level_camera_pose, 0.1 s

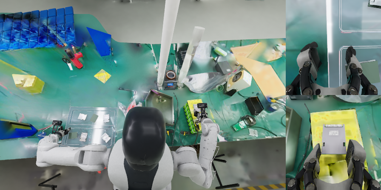R 454 1158 379, -2 63 78, 100 -1 3, 57. L -713 1306 253, 3 79 61, 100 0 -4, 57. Camera 1330, -1 91 41, 100 1 0
R614789345498563578600499503057 L322827313503579561600500496057

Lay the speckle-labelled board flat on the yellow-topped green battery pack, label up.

R613790345498563578600499503016 L322827313502579561600500496056
